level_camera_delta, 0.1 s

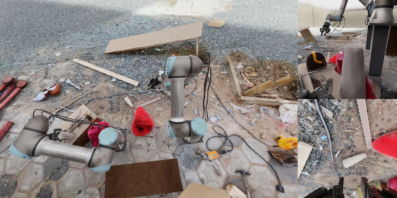R -27 1188 765, -70 72 -7, 11 1 -99, 34. L -776 1163 243, 93 28 25, 27 -3 -96, 74. Camera 1471, -2 89 46, 100 2 0

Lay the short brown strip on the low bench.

R498506495500498495499 L493496497500500500501
